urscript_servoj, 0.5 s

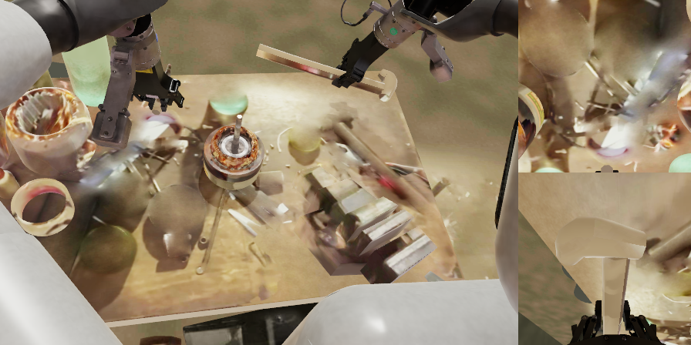R joints 93 15 -121 -43 -121 -27 -50, 615 -109 83, 21 28 -94, -95 29 -12, 25. L joints -93 41 108 -70 47 -59 -30, 536 239 79, 16 -11 -98, 21 97 -8, 14. Camera 12 188 689, 52 -16 -84, -9 -99 13
servoj([1.6216, 0.2556, -2.1142, -0.7550, -2.1178, -0.4770, -0.8699]) # right
rq_move(164) # right
servoj([-1.6175, 0.7084, 1.8896, -1.2213, 0.8235, -1.0381, -0.5185]) # left
rq_move(204) # left

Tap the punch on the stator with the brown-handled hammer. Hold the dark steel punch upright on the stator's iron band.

servoj([1.6381, 0.6069, -1.7602, -1.2795, -1.6163, -0.7896, -0.2860]) # right
rq_move(255) # right
servoj([-1.7461, 1.0171, 1.9165, -1.5981, 0.1861, -0.5639, -0.8238]) # left
rq_move(255) # left
